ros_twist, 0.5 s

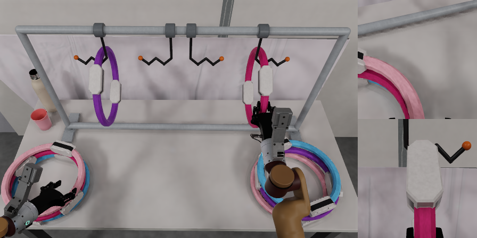R 593 -268 313, 100 -4 1, -4 -100 0, 22. L 413 362 137, 74 -36 -57, -45 -90 0, 55. Camera 1 1 1008, 62 -1 -79, -2 -100 -1

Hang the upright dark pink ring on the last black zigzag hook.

right_twist: {linear: {x: 0.001, y: 0.000, z: 0.000}, angular: {x: 0.00, y: -0.01, z: -0.02}}
right_gripper: {position: 0.036}
left_twist: {linear: {x: 0.012, y: -0.006, z: -0.070}, angular: {x: 0.02, y: 0.04, z: -0.02}}
left_gripper: {position: 0.056}
